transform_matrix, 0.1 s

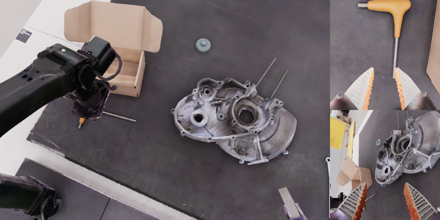R 218 -220 239, 79 41 -46, -14 -60 -78, 46. L 275 257 103, -2 0 -100, 99 12 -2, 26. Camera 134 3 750, 31 12 -94, 37 -93 0
right matrix: 0.601 -0.144 0.786 0.218 -0.684 -0.603 0.412 -0.220 0.414 -0.785 -0.461 0.239; gripper: 0.046
left matrix: -0.122 0.992 -0.018 0.275 0.993 0.122 0.005 0.257 0.007 -0.018 -1.000 0.103; gripper: 0.026

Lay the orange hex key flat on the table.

left matrix: -0.122 0.993 -0.001 0.278 0.993 0.122 0.001 0.256 0.001 -0.001 -1.000 0.107
